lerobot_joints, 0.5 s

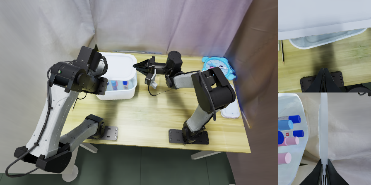R joints 23 95 37 58 -66 -85, 280 53 212, 3 100 0, 9 0 100, 6. L joints -18 48 72 -91 -3 -8, 136 197 252, 38 -6 -92, -16 -99 0, 2. Camera -187 26 833, 47 1 -88, 4 -100 2
{"right_j1.pos": 22.6, "right_j2.pos": 95.2, "right_j3.pos": 37.1, "right_j4.pos": 58.1, "right_j5.pos": -65.7, "right_j6.pos": -84.9, "right_grip.pos": 6, "left_j1.pos": -18.4, "left_j2.pos": 48.3, "left_j3.pos": 71.6, "left_j4.pos": -90.6, "left_j5.pos": -3.5, "left_j6.pos": -8.4, "left_grip.pos": 2}

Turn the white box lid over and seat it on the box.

{"right_j1.pos": 21.4, "right_j2.pos": 104.7, "right_j3.pos": 37.1, "right_j4.pos": 64.5, "right_j5.pos": -74.9, "right_j6.pos": -91.6, "right_grip.pos": 0, "left_j1.pos": -18.4, "left_j2.pos": 48.3, "left_j3.pos": 71.6, "left_j4.pos": -90.6, "left_j5.pos": -3.5, "left_j6.pos": -8.4, "left_grip.pos": 1}
